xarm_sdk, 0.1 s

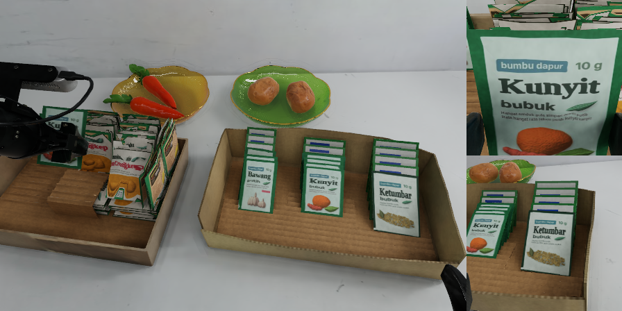R 178 -280 140, 96 7 -27, 5 -100 -8, 100. L 378 298 181, 60 -12 -79, -19 -98 1, 75. Camera 6 22 530, 70 1 -72, -1 -100 -2
right.set_servo_cartesian([178.2, -280.3, 140.3, -164.0, -73.9, -12.6])
right.set_gripper_position(850)
left.set_servo_cartesian([377.9, 297.5, 180.8, 179.6, -37.7, -10.5])
left.set_gripper_position(642)

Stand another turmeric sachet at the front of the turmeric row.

right.set_servo_cartesian([178.2, -280.4, 140.4, -164.2, -73.9, -12.4])
left.set_servo_cartesian([353.1, 212.9, 188.5, 179.0, -37.5, -9.8])
left.set_gripper_position(601)
